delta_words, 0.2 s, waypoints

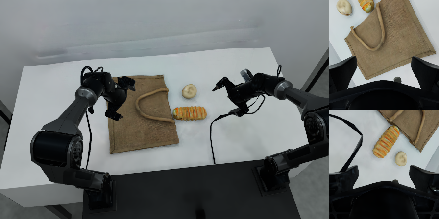R 227 870 618, -39 86 33, -58 -50 64, 100. L -140 824 577, 22 92 32, -38 39 -84, 100. Camera 1070, 0 83 55, 100 0 0

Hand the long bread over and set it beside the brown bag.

R left 23 down 25 away 22 tipnear 9 cw 8 tipleft 3 L right 31 down 18 away 24 tipnear 10 ccw 8 tipright 4
